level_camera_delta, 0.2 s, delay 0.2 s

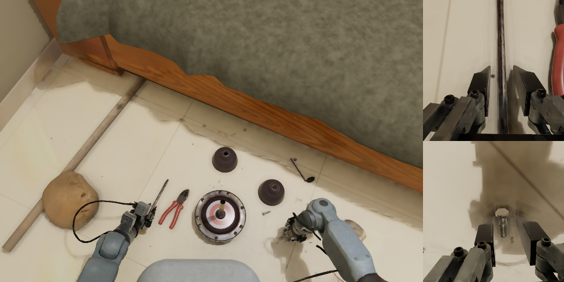R 315 1432 233, -19 98 -8, 37 -1 -93, 25. L -206 1433 347, 31 72 63, 90 -1 -43, 24. Camera 1445, 2 91 40, 100 -2 0

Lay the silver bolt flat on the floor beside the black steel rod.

R499502501501500500475 L500500500500500500501
